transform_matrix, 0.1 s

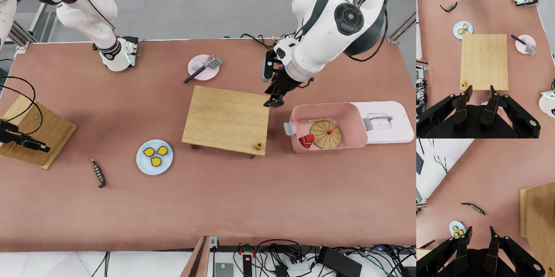R 608 -658 241, 12 37 -92, -47 -80 -38, 48. L 475 236 382, -5 -24 -97, -98 18 0, 50. Camera 869 35 1046, -34 -2 -94, 0 100 -2
right matrix: 0.874 -0.471 0.122 0.608 -0.480 -0.795 0.370 -0.658 -0.077 -0.382 -0.921 0.241; gripper: 0.048
left matrix: -0.176 -0.983 -0.049 0.475 -0.954 0.183 -0.239 0.236 0.244 0.005 -0.970 0.382; gripper: 0.050

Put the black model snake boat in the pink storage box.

right matrix: 0.968 -0.234 0.084 0.617 -0.249 -0.930 0.272 -0.633 0.015 -0.285 -0.959 0.208
